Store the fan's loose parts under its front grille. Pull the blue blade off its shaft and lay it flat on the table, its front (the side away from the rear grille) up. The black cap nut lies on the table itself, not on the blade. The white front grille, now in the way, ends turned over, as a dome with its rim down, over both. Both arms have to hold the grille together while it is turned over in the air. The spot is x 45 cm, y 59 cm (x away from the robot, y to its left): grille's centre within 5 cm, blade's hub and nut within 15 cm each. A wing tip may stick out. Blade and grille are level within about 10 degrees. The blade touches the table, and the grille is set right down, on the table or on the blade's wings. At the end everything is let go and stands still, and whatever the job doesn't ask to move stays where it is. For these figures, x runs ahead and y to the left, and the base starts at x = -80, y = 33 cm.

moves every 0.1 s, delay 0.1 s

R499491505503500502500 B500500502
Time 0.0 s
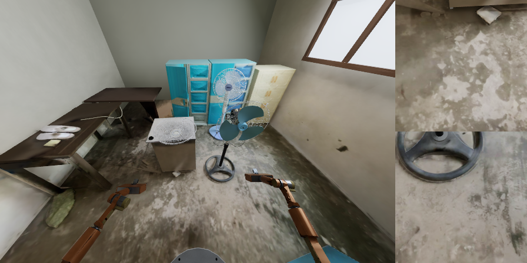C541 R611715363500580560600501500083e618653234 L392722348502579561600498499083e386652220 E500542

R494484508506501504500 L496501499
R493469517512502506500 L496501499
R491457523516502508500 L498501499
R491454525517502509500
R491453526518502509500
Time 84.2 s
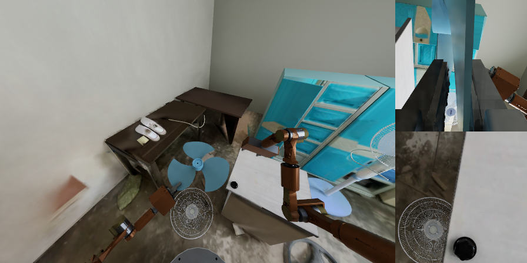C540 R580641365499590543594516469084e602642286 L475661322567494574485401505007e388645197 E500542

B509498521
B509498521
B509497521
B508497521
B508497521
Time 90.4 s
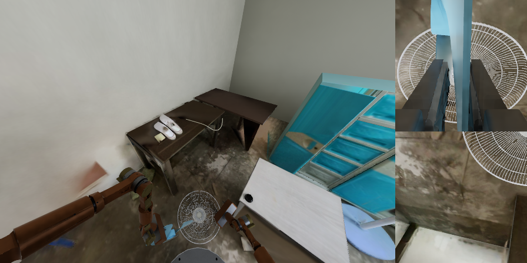C541 R544749319491584554428532438065e583647213 L441767288517598510447501585006e444616299 E500542

hold
hold
hold
L500501501
L501502502
L501502501
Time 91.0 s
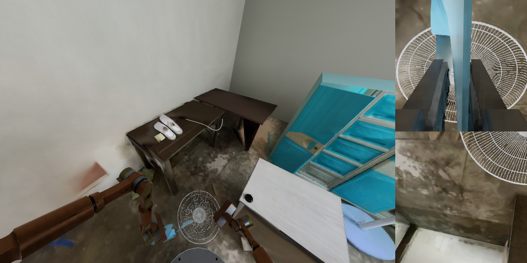C541 R543749319490584554427531439065e581646213 L441768289517598510447500585006e444616299 E500542

L501501501
L501502501
L502502501
L501502501
L501502502
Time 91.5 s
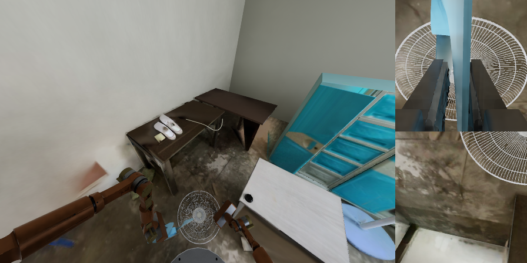C541 R543749319490584554427531439065e581646213 L442768291517598511447500585006e443616299 E500542

L501502501
L501502501
L501502501
L501502502
L501502502
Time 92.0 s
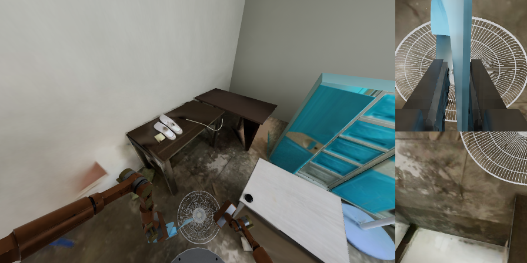C541 R543749319490584554427531439065e581646213 L443769292517598511447500585006e443617299 E500542

L501502501
L501502501
L501502501
L501502502500501500494
L501502502
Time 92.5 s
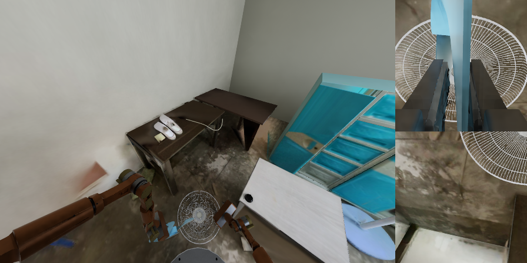C541 R543749319490584554427531439065e581646213 L443770293517598511447500585006e443617298 E500542

L501502502
L501502501
L501502501
L501502501
L501502502
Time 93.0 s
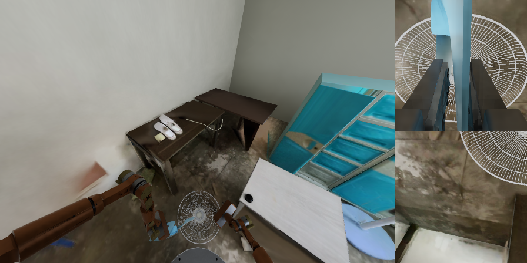C541 R543749319490584554427531439065e581646213 L444771294517598511448500585006e442618298 E500542

L501502502
L501502501
L502503501
L501502501
L501502501
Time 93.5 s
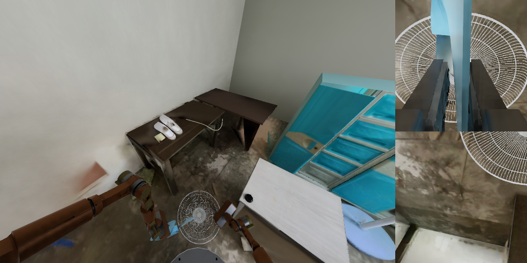C541 R543749319490584554427531439065e581646213 L445772295517598511448500585006e442619298 E500542

L501502502
L501502502
L501502501
L501502501
L502502501500501501494
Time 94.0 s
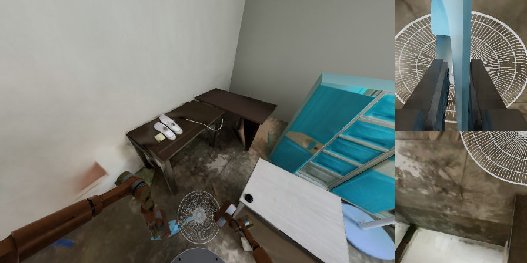C541 R543749319490584554427531439065e581646213 L446774296517598511448500585006e441619297 E500542

L501502502
L501502502e493501503
L501502501e493502503
L501503501
L501503502
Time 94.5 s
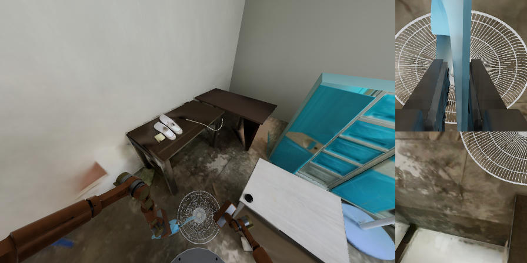C541 R543749319490584554427531439065e581646213 L446775297516598511449499586006e440620297 E500542

L501501501
L501501501
L501502502
hold
hold
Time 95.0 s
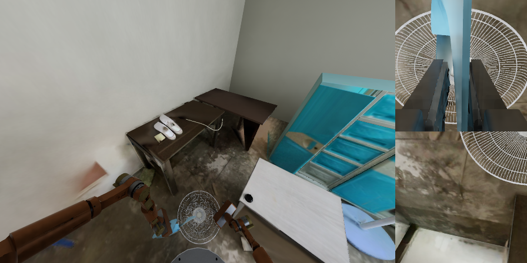C541 R543749319490584554427531439065e581646213 L447775298516598511449499586006e440621297 E500542

hold
hold
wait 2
L502500501
L504500503
L507500505
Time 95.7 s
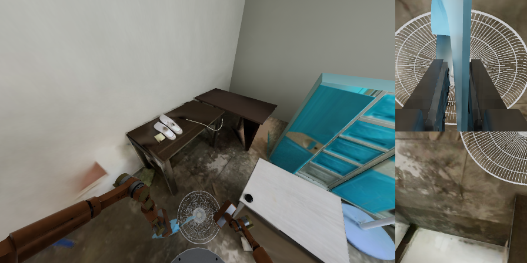C541 R543749319490584554427531439065e581646213 L447776298516598511449499586006e440621297 E500542

L510500507
L510500508
L511500508
L507497507500500499494
L502494505501500497494
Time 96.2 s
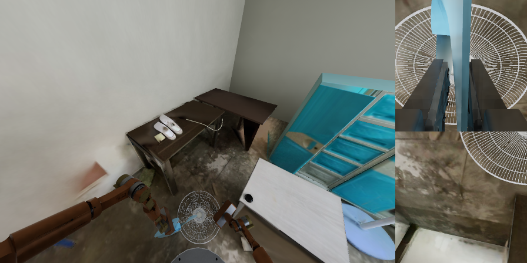C541 R543749319490584554427531439065e581646213 L452776300516598509449500586006e439620297 E500542

L498490503502500495494
L493488501502500495494
L492487501503499495494e469494523
L492486501503499494494e463495523
L491486502502499494494
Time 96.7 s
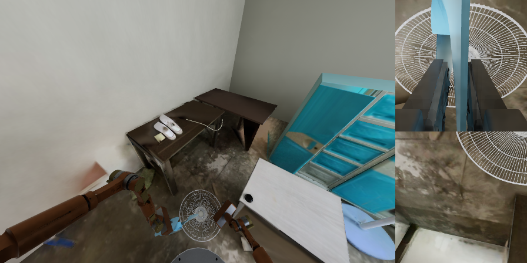C541 R543749319490584554427531439065e581646213 L449769300526596514448502586006e429618305 E500542

L492486502502500495494
L494486502502499495494
L495485503502500495494e470495513
L496485503502500495494e469495513
L496485504502499496494
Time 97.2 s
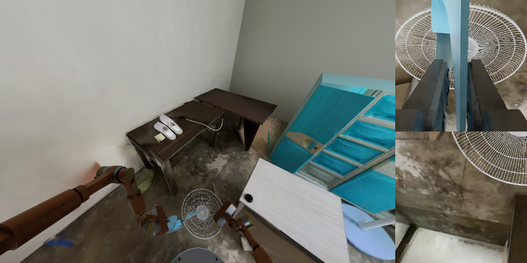C541 R543749319490584554427531439065e581646213 L445762301535592517449503586006e416615313 E500542

L497485503502500497494
L499485503502500496494
L500489503502500497494e483496506
L500493503e486497504
L499497501
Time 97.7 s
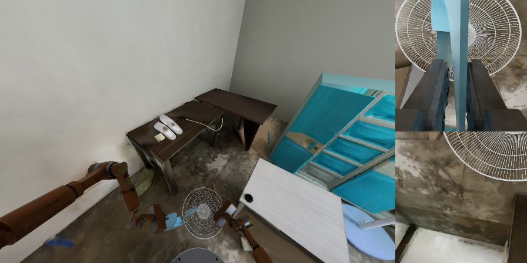C541 R543749319490584554427531439065e581646213 L445755303540589520449503586007e409612316 E500542

hold
hold
hold
hold
R498499501e501500500
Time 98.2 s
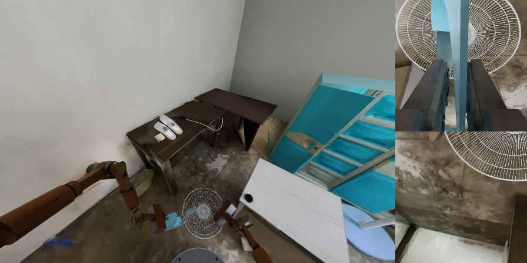C541 R543749319490584554427531439065e581646213 L445755302540590520449503586007e408612317 E500542

R494497502501499502500e501500500
R488496503502499504500e500500500
R482493505502499505500e499500501
R476491505503498506500e499500501
R472488507504499508500e499500501
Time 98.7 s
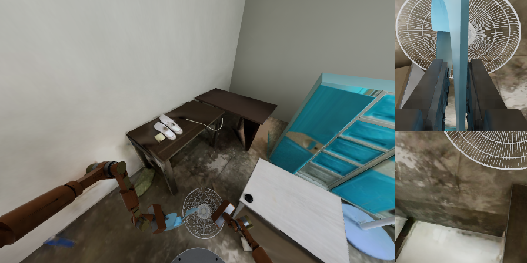C541 R535746321483581557427528438065e581646213 L445755302540590520449503586007e408612317 E500542

R469485508504499509500e499500502
R466482509506499510500e498500502
R465479510506499511500e498500502
R465476511506499512500e498500502
R466473512507501512500e498500503
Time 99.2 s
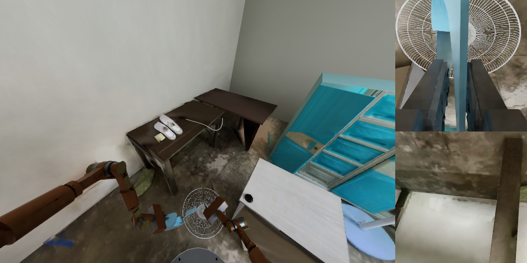C541 R517736326467569564423520439065e580647214 L445755302540590520449503586007e408612317 E500542

R468471512507502512500e498500502
R470470512508503512500e498500503
R475469513507505513500e498500503
R479469513507505512500e498500503
R484471513507507511500e497500503
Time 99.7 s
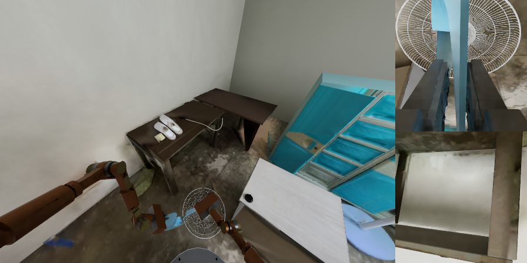C541 R503721332458552574416510446065e579647216 L445755302540590520449503586007e408612317 E500542

R489474512506508510500e496500503
R495477511504509510500e498501504
R501480511503511508500e499501504
R505486509502512507500e497501504
R509492507500513506500e497500504
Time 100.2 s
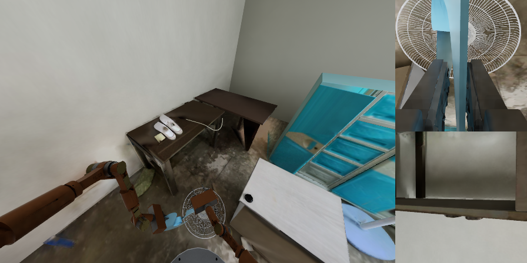C541 R501708339466537586407498464065e577647218 L445755302540590520449503586007e408612317 E500542

R513497505498513504500e498500504
R516503502497513504500e498500504
R518509498496513502500e498500504
R519515494493513500500e497500504
R520519490492513500500e497500504
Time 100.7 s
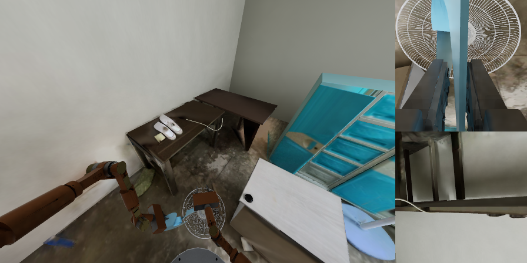C541 R510711339487542590401492490065e576647220 L445755302540590520449503586007e408612317 E500542

R521523487491512499500e498500504
R521526483489511497500e498500504
R520528479488511496500e498500504
R519529475487510496500e498500504
R517528473487508496500e499500503
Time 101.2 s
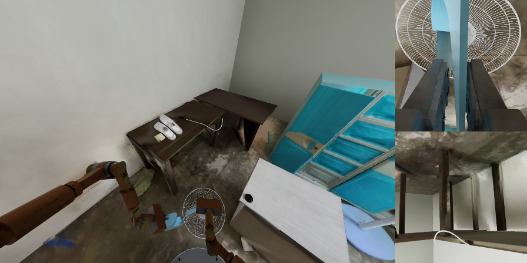C541 R521723330507558581401497511065e575647222 L445755302540590520449503586007e408612317 E500542

R516527470486507495500e498500503
R515527469486506495500e498500504
R514525468487505495500e499500504
R512522468487505495500e498500503
R510520469487504496500e498500503
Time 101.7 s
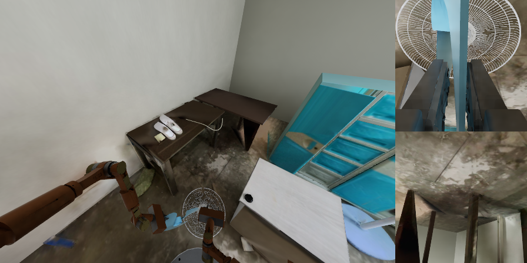C541 R531739311524577559403512523065e574647223 L445755302540590520449503586007e408612317 E500542

R509517471488503496500e499500502
R508514473489502496500e499500502
R506511476491501497500e500500502
R506509480492501497500e500500501
R505507484493501498500e499500502
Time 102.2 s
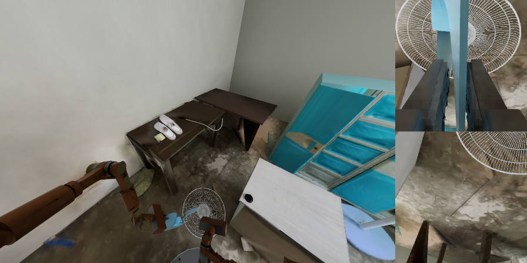C541 R535747297532585542406524523065e573647225 L445755302540590520449503586007e408612317 E500542

R503505489496501499500e500500501
R501502494e500500501
R500500498e500500501
hold
hold
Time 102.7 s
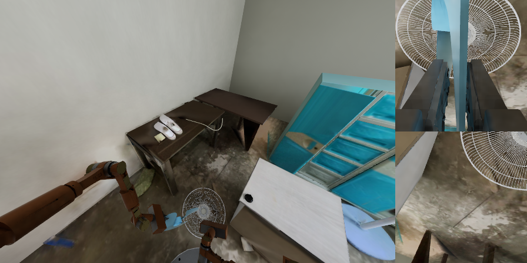C541 R535748293533586539406526522065e574647225 L445755302540590520449503586007e409612317 E500542

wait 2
B504497496
B508494492
B511492489
B513490489
B513490486
B513490486
B510493489
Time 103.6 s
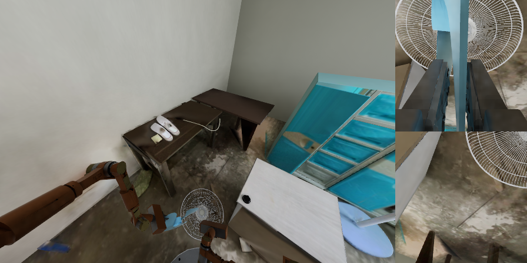C541 R534747292534586538406526524065e571647223 L444754302540590519450503587007e406611317 E500542

B507496493
hold
hold
hold
hold
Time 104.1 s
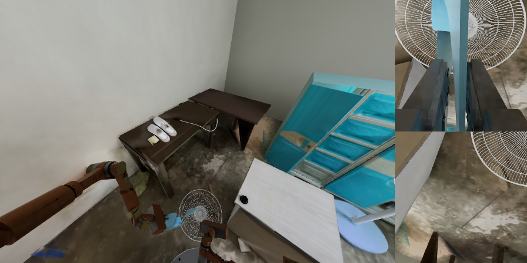C540 R532746293533586538406526523065e569646224 L441754302540590520449503586007e404610317 E500542

hold
L498499508499499500494
L496499515499499501494
L494499528499499503494
L491499539498499505494
L491498544499499505494
L491497543499498504494
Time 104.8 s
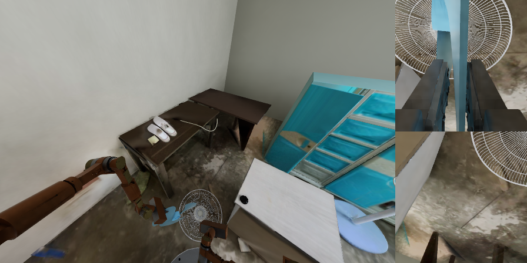C540 R532746293533586538406526523065e569646224 L438753318534592518448503585006e403605321 E500542

L490498542498498504494e491489507
L490498542498499505494
L490498543498499505494
L491498543498499505494
L491499540498498504494
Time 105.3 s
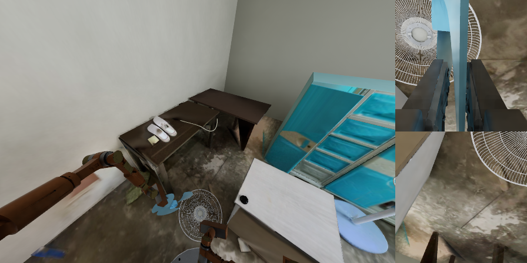C540 R532746293533586538406526523065e569646224 L432753341524596515445501584006e400602323 E500542

L491501537498498504494
L493509526499499503494
L496516513
L498521502
L499523498
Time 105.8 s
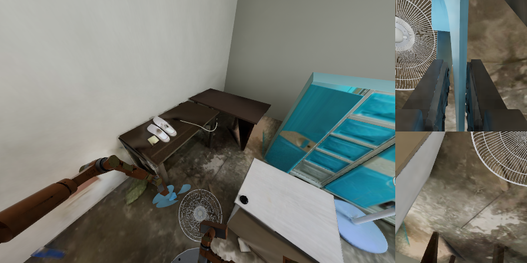C540 R532746293533586538406526523065e569646224 L430757355521597514443500582006e396609318 E500542

L499518497
L499512497
L500506498
L500502498
hold
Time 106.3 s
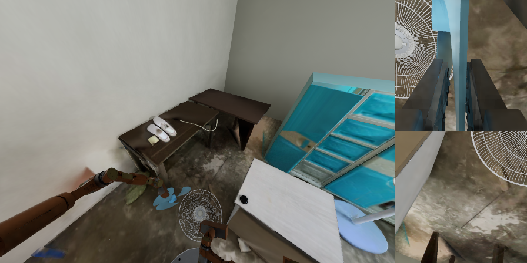C540 R532746293533586538406526523065e569646224 L430763352521597513443501582006e395618310 E500542

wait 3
L500502499
L500505497
L500509493501499500494
L500511492501498499494
L499513490500498499494
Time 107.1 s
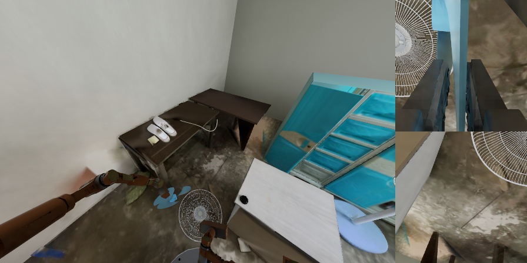C540 R532746293533586538406526523065e569646224 L430766352521597515443500582006e396621307 E500542

L499514489500498499494
L500514488501498498494
L501513489
L504511490500498499494
L508508490
